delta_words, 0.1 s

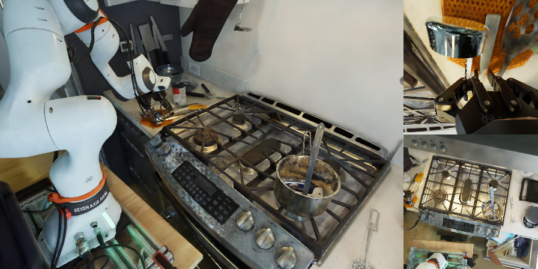R -178 605 1048, 34 92 21, -52 -1 85, 28. Camera 631, -1 59 81, 100 2 0

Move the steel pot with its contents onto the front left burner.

R away 2 tipaway 0 close 1
